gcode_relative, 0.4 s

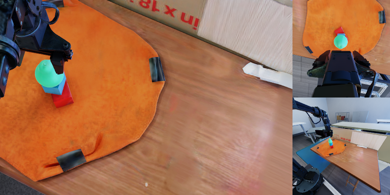R 282 122 151, -1 0 -100, 27 -96 0, 51. Camera 99 -131 743, 31 16 -94, 45 -89 0

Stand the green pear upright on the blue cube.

G91 G1 X-3.5 Y-1.7 Z6.5 A0.1 B-0.2 C0.0 S51.5
